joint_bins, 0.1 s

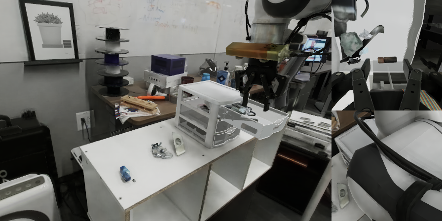R joints 21 8 -26 -121 4 121 78, 531 -34 187, -11 3 -99, -99 -8 11, 59. Camera 272 515 393, 70 -59 -40, -61 -79 7

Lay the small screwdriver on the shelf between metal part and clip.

128 129 128 127 129 130 127 168
